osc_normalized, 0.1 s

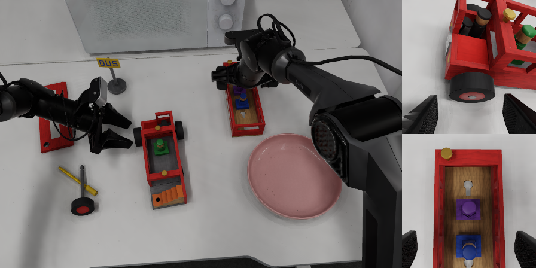R 528 -195 78, 42 -1 -91, -1 -100 0, 90. L 427 93 39, -4 -78 -63, -97 -11 20, 58. Camera 0 -54 693, 53 -4 -85, -7 -100 0

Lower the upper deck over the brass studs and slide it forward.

[0.001, 0.003, -0.030, 0.004, -0.007, 0.008, -0.81, 0.003, -0.015, -0.007, 0.000, 0.000, 0.000, -0.20]
